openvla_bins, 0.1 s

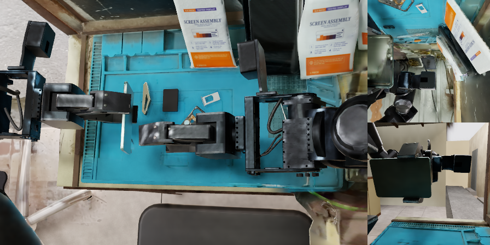R -43 26 610, -93 6 36, 36 17 92, 83. L -79 -19 626, 100 3 -3, -2 -17 -98, 67. Camera 726, -23 -19 -96

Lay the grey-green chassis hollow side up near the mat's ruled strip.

133 126 130 130 140 123 200 127 129 133 129 114 130 137
